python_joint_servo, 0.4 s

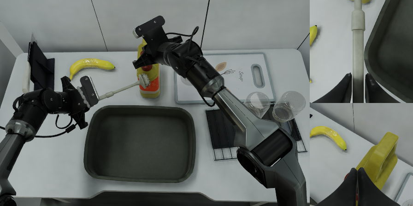R joints 40 125 -124 -2 44 1, 483 69 264, 61 47 -64, 61 -80 0, 0. L joints -1 84 -57 -17 41 77, 353 251 172, 45 -19 -87, -85 -41 -34, 15. Camera -5 0 869, 46 6 -89, 3 -100 -5
right.servo_j([0.690, 2.189, -2.171, -0.029, 0.772, 0.022])
right.gripper.move(0.000)
left.servo_j([-0.026, 1.473, -1.003, -0.296, 0.714, 1.344])
left.gripper.move(0.015)

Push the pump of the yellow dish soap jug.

right.servo_j([0.695, 2.192, -2.110, -0.037, 0.740, 0.029])
left.servo_j([-0.026, 1.473, -1.005, -0.296, 0.713, 1.344])
left.gripper.move(0.000)
